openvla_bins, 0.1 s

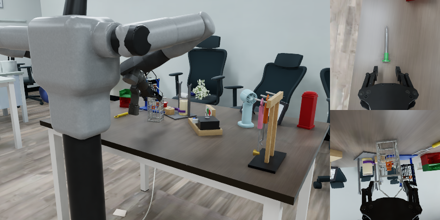R -62 -56 1340, 25 34 90, -93 -17 32, 72. L -427 -35 1518, 25 72 65, 87 12 -47, 44. Camera 417, 0 -97 -26

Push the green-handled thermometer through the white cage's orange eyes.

129 119 125 123 128 141 255 128 128 128 128 128 128 149
